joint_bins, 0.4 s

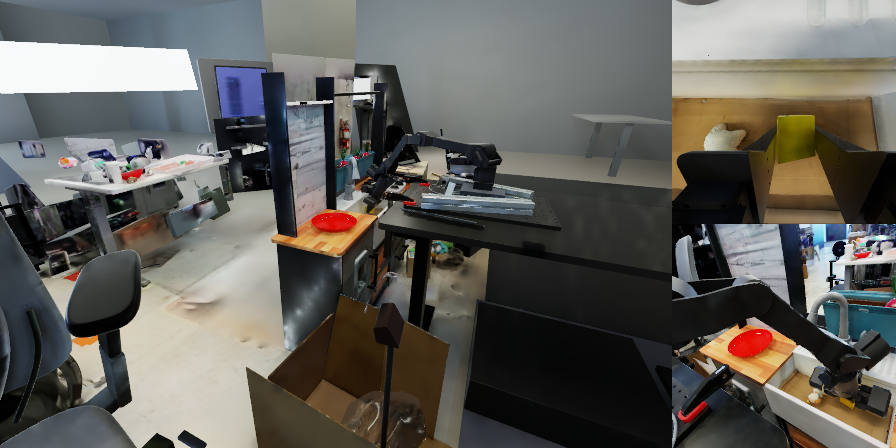R joints -29 176 124 -19 -12 -27, 505 -236 47, 38 3 -93, 1 -100 -3, 32. Camera 1 1207 593, 40 -83 -38, -90 -43 0

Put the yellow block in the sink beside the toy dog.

128 132 131 128 128 128 178
